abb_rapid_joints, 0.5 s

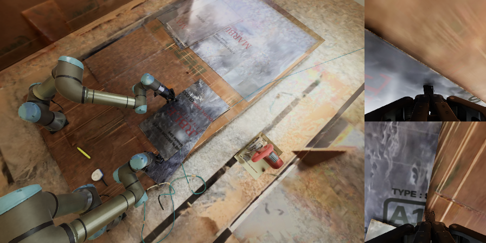R joints 84 -81 139 -159 -85 -28, 434 -281 18, 19 8 -98, -40 91 0, 0. L joints 56 -32 65 -160 -99 12, 816 -41 22, 40 -44 -80, 74 67 0, 0. Camera 527 -471 1097, 19 23 -95, 77 -63 0
T_ROB_R: MoveAbsJ [84.3,-81.2,138.9,-158.8,-84.6,-28.1], vmax, fine, tool0;
T_ROB_R: g_MoveTo 0.0;
T_ROB_L: MoveAbsJ [55.9,-31.9,65.1,-159.8,-98.7,11.8], vmax, fine, tool0;
T_ROB_L: g_MoveTo 0.0;

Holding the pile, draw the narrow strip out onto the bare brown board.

T_ROB_R: MoveAbsJ [75.8,-82.6,140.4,-158.0,-83.1,-36.5], vmax, fine, tool0;
T_ROB_L: MoveAbsJ [55.8,-31.8,65.4,-159.3,-98.6,11.8], vmax, fine, tool0;
